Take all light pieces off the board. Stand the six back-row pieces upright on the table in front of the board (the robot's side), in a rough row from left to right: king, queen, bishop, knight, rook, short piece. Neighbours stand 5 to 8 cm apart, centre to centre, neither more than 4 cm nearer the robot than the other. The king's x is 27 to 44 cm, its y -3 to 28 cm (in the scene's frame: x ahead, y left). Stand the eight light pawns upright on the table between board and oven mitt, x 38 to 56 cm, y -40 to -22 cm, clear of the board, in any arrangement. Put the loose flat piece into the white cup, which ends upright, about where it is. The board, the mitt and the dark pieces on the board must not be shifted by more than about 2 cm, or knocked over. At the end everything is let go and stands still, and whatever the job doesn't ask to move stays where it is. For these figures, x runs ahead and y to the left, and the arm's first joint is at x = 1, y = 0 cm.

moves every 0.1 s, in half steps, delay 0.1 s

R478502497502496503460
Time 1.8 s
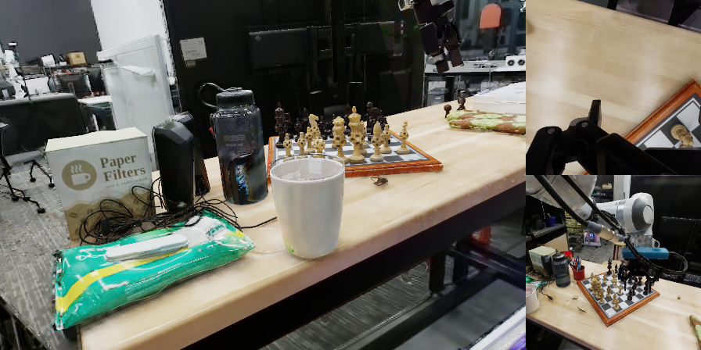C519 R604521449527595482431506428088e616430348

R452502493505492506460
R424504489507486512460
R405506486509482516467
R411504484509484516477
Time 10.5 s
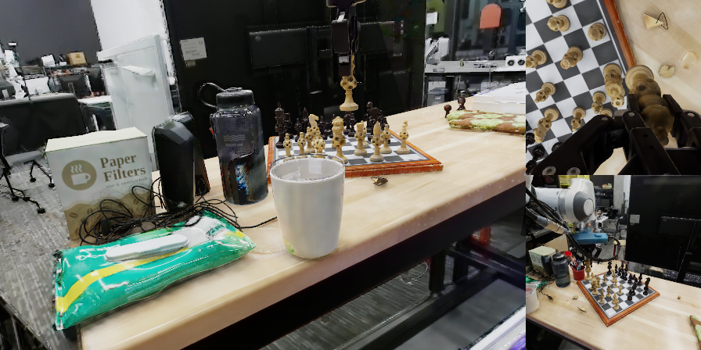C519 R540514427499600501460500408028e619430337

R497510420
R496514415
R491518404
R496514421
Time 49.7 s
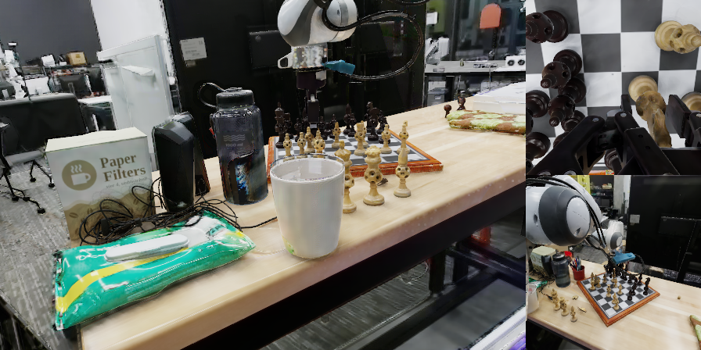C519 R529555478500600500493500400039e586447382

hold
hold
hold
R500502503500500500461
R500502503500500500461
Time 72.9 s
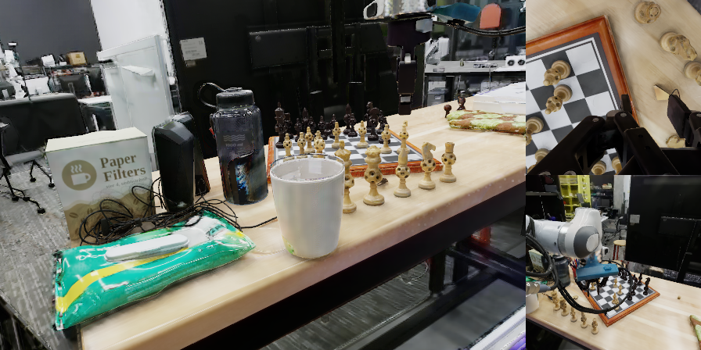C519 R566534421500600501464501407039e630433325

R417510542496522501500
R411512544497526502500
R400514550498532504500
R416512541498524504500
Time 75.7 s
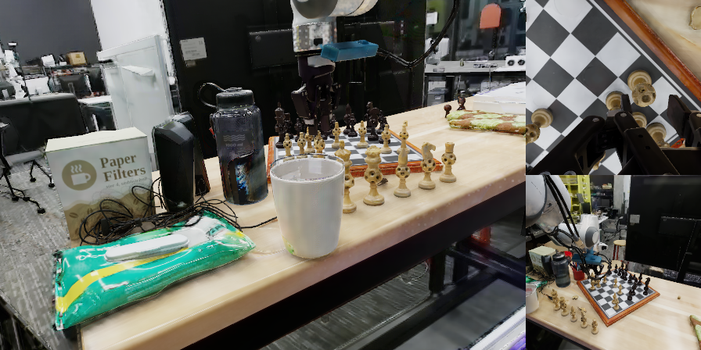C519 R528545441501600500425500434039e601433359

hold
hold
hold
hold
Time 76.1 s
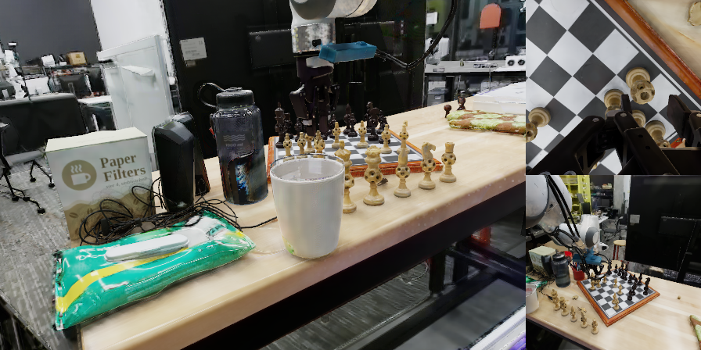C519 R527546441500600499424499435039e600434359

hold
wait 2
R502514499
R502526499
R503536498
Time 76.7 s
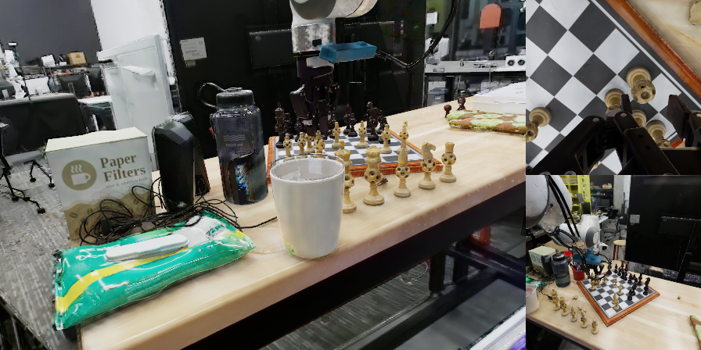C519 R527546441500600499424499435039e600434359

R505536496
R506534495
R506528495
R506526495
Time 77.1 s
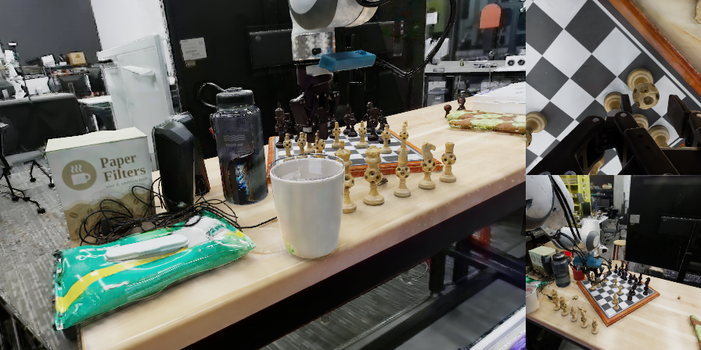C519 R527550441500600499424499435039e599434361

R506526495
R506526495
R506526495
R506520495
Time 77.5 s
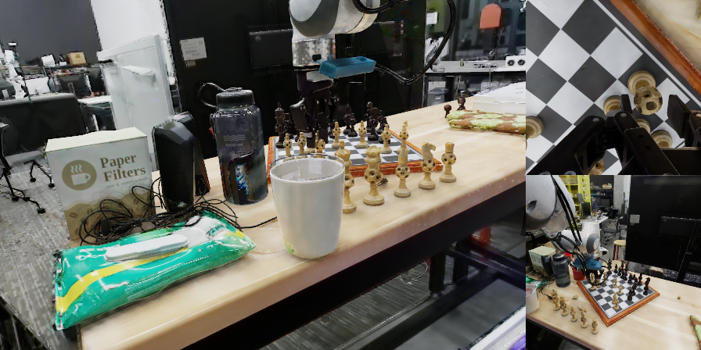C519 R527553441499600499424499435039e598435362

R506514495
R506510495
R506506495
R506506495
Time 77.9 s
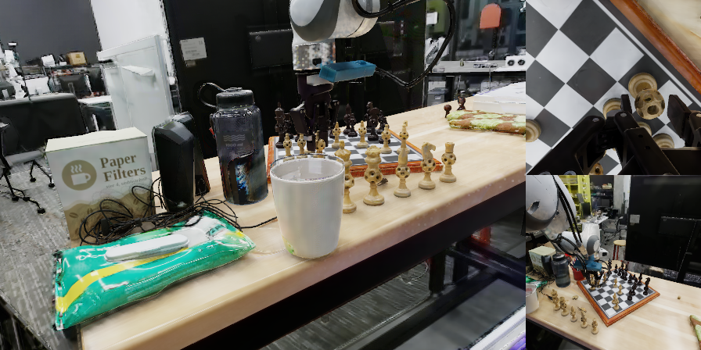C519 R527555441499600499424499435039e598435363

R506502498
R504500499
R504498499
R503498500
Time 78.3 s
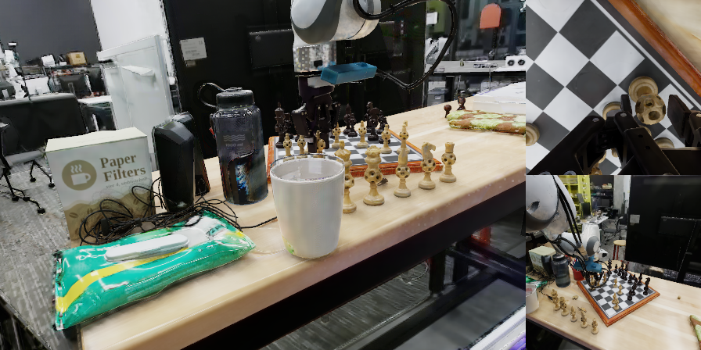C519 R527555441499600499425499434039e598435363

R503496500
R503496500
R503496500
R503496500
R503496500
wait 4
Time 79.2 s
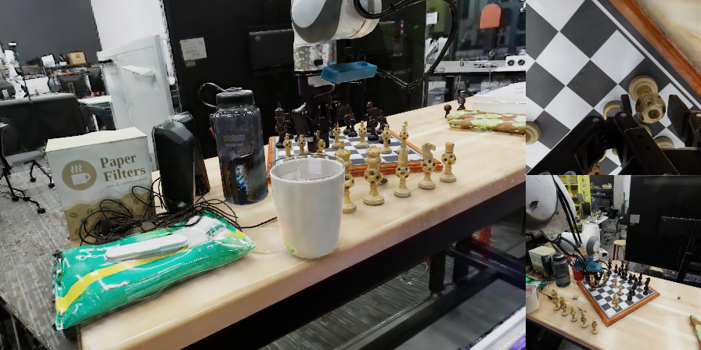C519 R527555441500600499425499434039e598435362

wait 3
R500500500500502500461
R500500500500502500461
R500500500500502500464
R500500500500502500474
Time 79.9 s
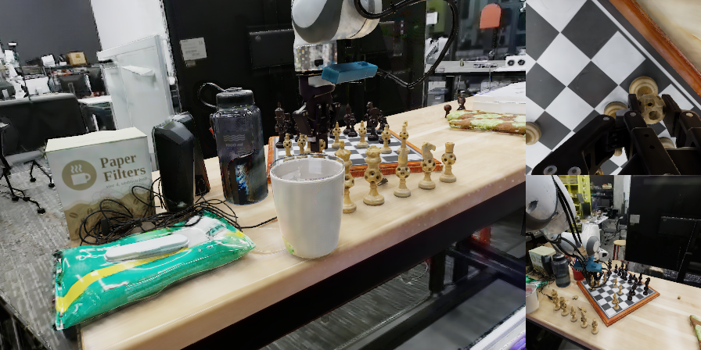C519 R527555441500600500425499434025e598435362

R500502500500500500475
R500502500500500500475
R499500498500500500475
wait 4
R505482496
R512464496
R539456486500496500490
R566454475499492498490
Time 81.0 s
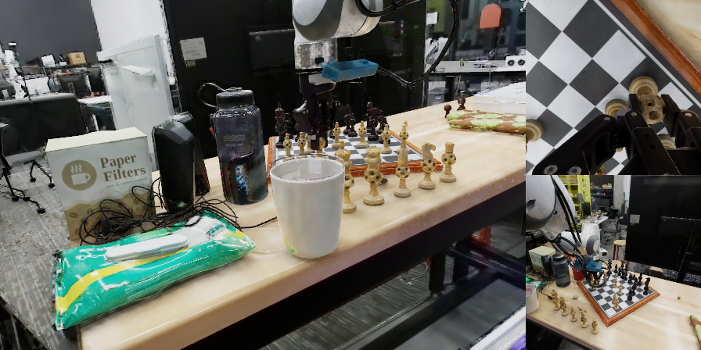C519 R528552441499600501425500434025e600434360

R570464473499490498490
R580472467499488498490
R587478462497486500490
R594482459496484498490
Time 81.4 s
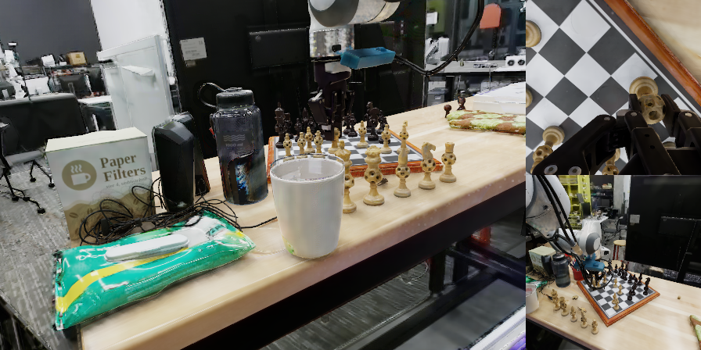C519 R537549439499600501427500432025e605432354

R600482460497484500490
R602480459497484500490
R600480457497484500490
R574482465497488500490
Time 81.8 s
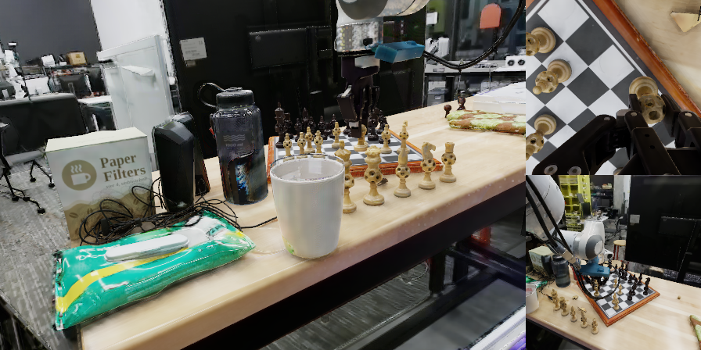C519 R551547435500600501432501427025e612430346

R573482468497486500490
R578482467497486500490
R590482467497484500490
R572484473499488498490
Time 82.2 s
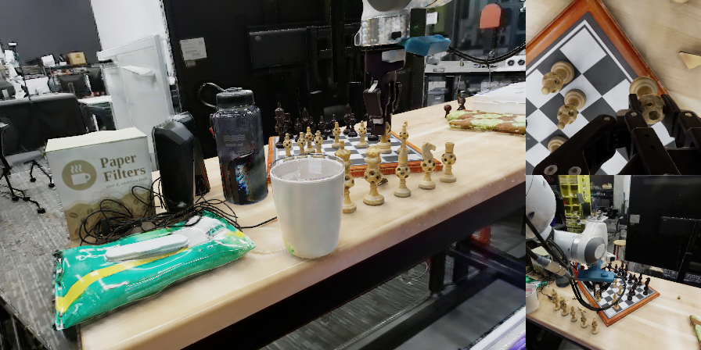C519 R563546430500600500436500423025e619430337

R574482472500488500490
R579480468500486500490
R589480466497484500490
R572480473498488501490
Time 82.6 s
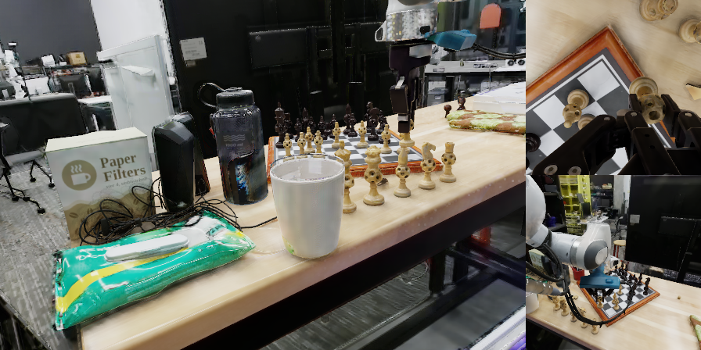C519 R572545427500600500440500420025e624431330

R574484472498486501490
R577490470500486500490
R589496468499484498490
R592512466500484500490
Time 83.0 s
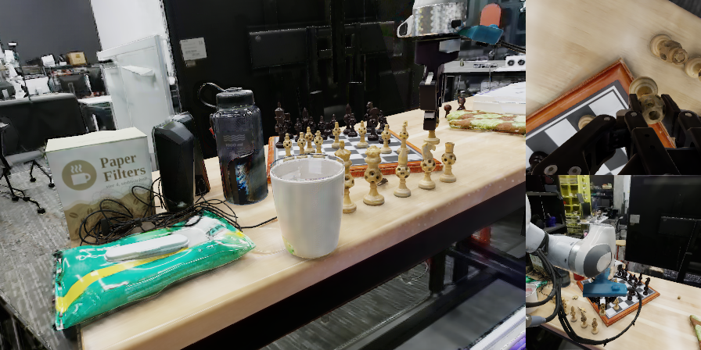C519 R583544423500600500444500417025e630434322

R586524468498486501490
R572526473498488501490
R550534483501490502490
R531536494501492502490
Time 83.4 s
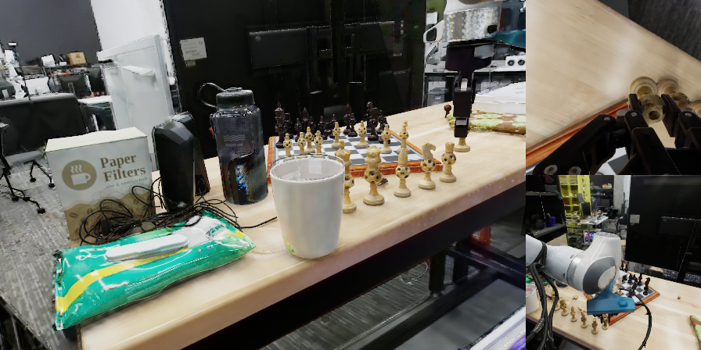C519 R596549417500600499449499414025e633436316

R518536501503494500490
R515534506
R513522510
R511520514
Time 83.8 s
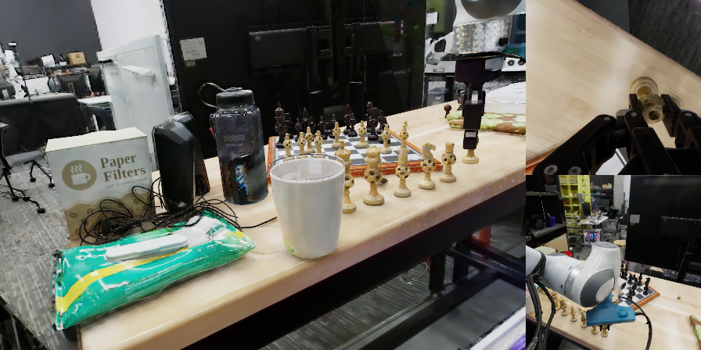C519 R598554416500600499450499413025e634437315

R510518517
R509520518
R510522517
R510522517
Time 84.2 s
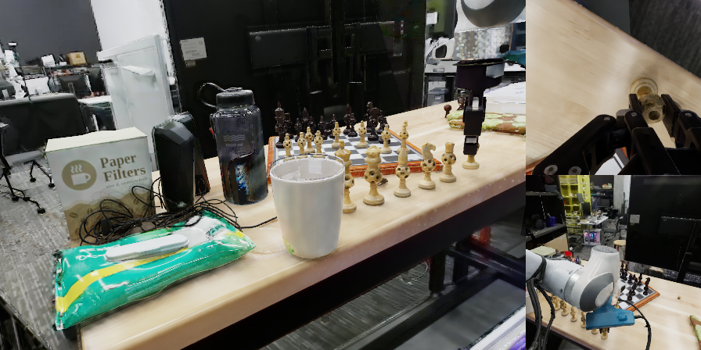C519 R598556415500600500451500413025e633436316

R510520517
R509514518
R509508518
R509504518
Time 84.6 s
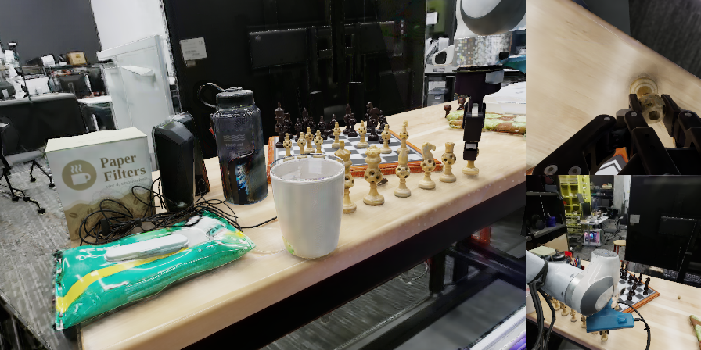C519 R598559415500600499451499413025e632435318

R509502518
R509502518
R509502518
R509502516
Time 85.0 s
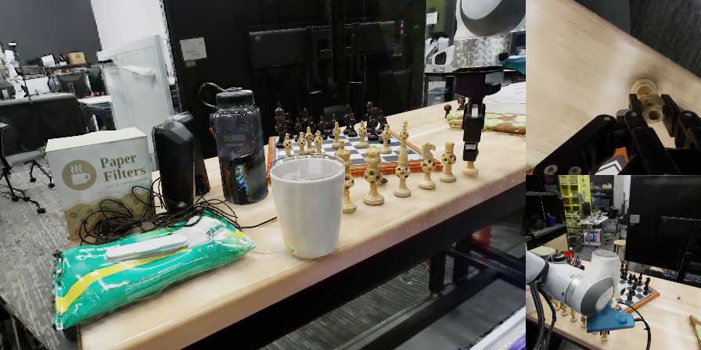C519 R598559416500600500451500413025e632435318

R507500512
R503498510
R500496507
R499496506
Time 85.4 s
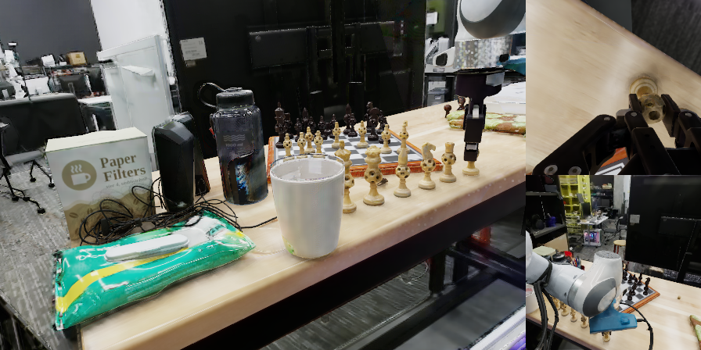C519 R599560417500600500451500413025e631434320

hold
hold
hold
R499500496
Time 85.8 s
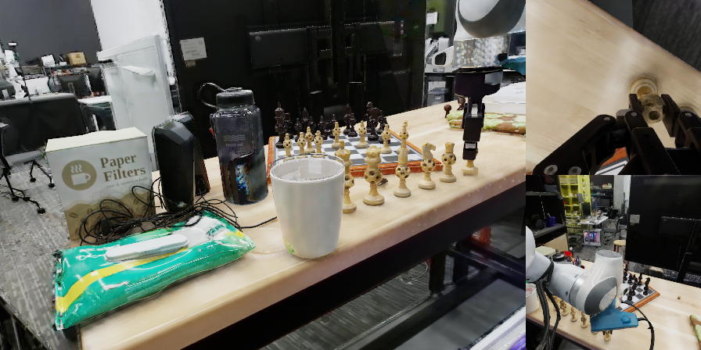C519 R599559418500600500451500413025e631434320

R499500496
R499500496
R499500496
R499500496
R499500496
R499502496500500500514
R499504496500500500514
R499504496500500500514
R499504496500500500507
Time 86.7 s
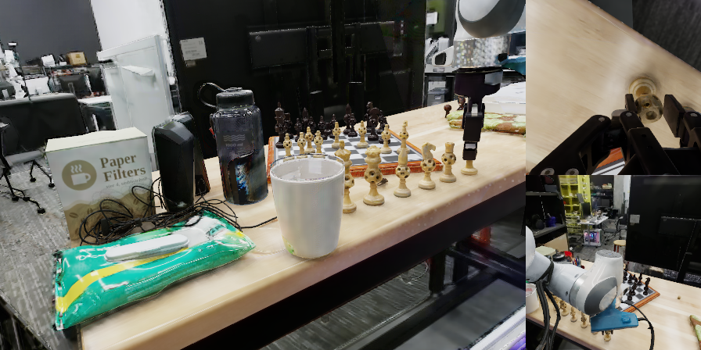C519 R599559418500600500451500413036e631434320

R499504496
R499504496
R499482498
R498460501
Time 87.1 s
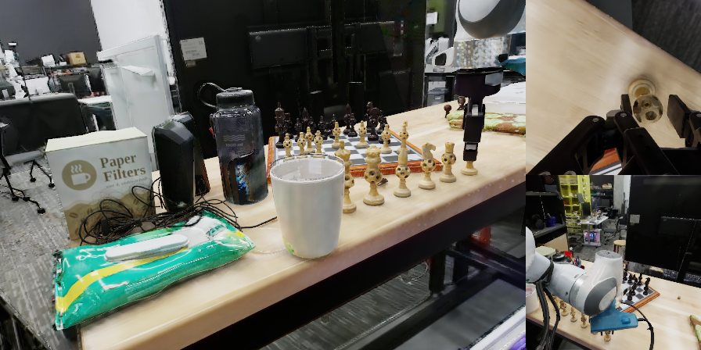C519 R599560418500600500451500413039e631434320

R488430514500506500500
R478404527500514500500
R459408546501524502500
R443424558500534503500
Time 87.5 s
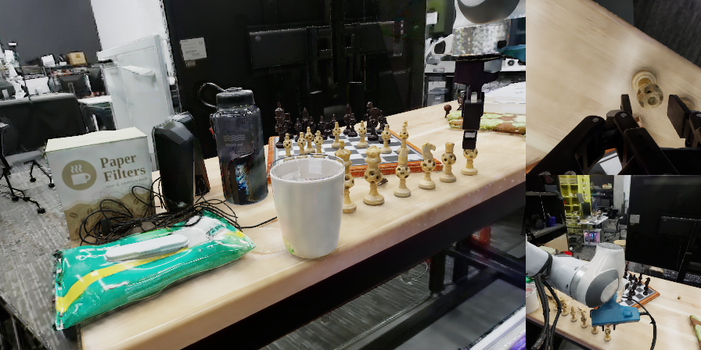C519 R599552420500600501449501414039e632435318

R440446557497534502500
R435470564493538500500
R433486570492540499500
R438494567492536499500
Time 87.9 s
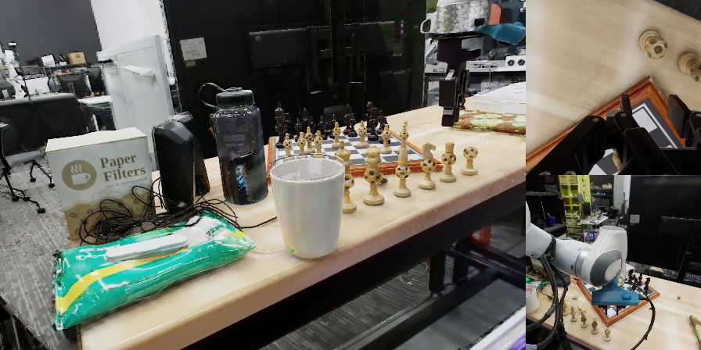C519 R592543429499600504436502423039e629434321

R438500567492536499500
R441502564493534500500
R443500560494530502500
R448500551496526501500
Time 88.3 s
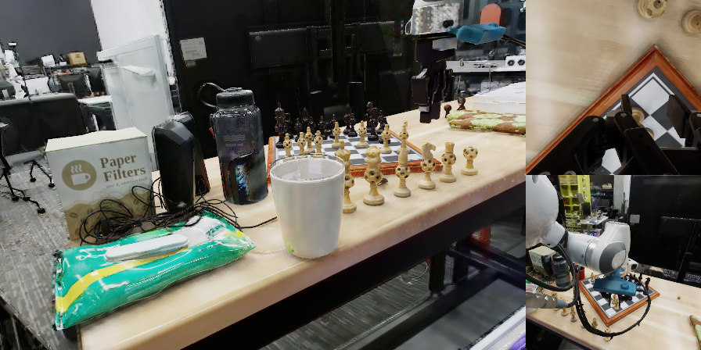C519 R586543437500600502425501434039e623431332

R454500545496522501500
R458498537497520502500
R460498530497518502500
R465498526497516502500
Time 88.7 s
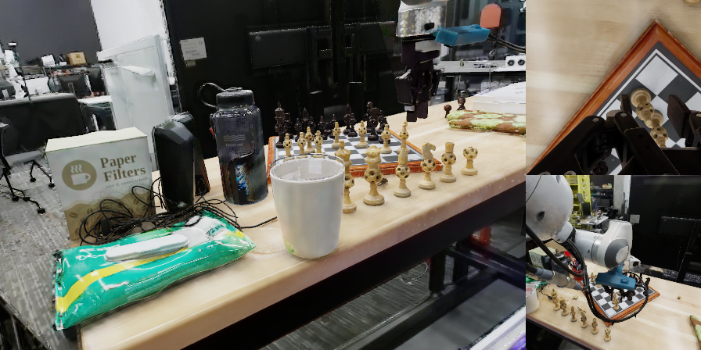C519 R582543443501600501419501441039e619430339

R465498524497514502500
R466498521497514502500
R466498521497514502500
R469498516497512502500
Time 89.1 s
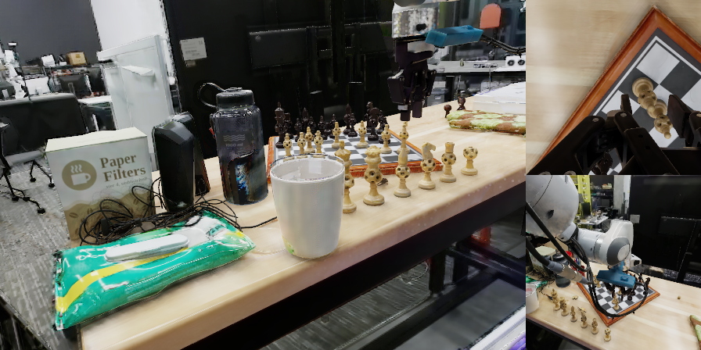C519 R580543446501600501417501445039e618430342

R473498510497510502500
R476498508497508502500
R478498504497506502500
R478496504497506502500
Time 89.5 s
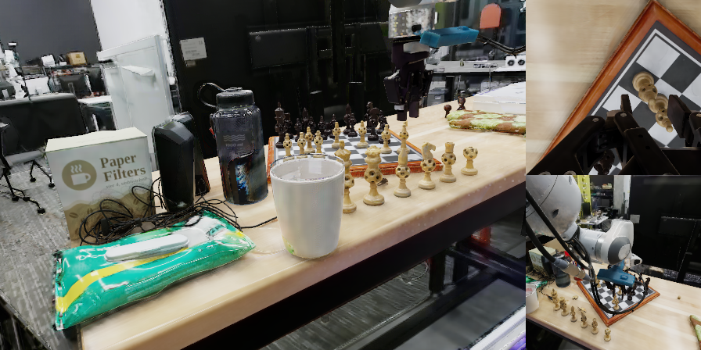C519 R579543447501600501416501446039e617430344

R478496501497506502500
R481498502
R489500498
R496500498
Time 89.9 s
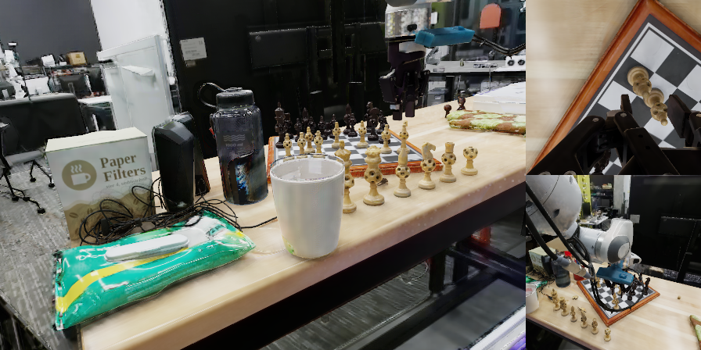C519 R576543447500600501414500448039e616430345

hold
hold
hold
hold
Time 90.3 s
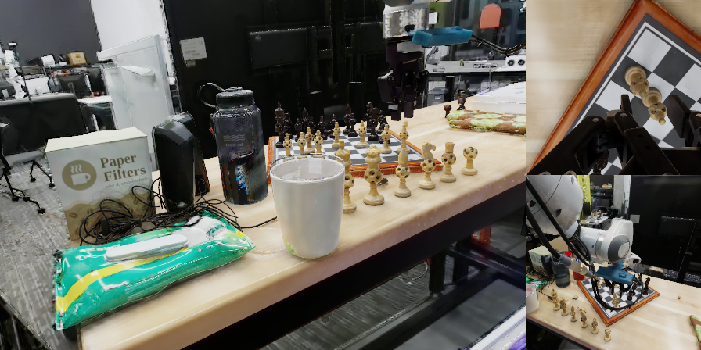C519 R576543447500600500414500449039e616430345

hold
R504514499
R507530500
R507544500
R507550500
R505550504
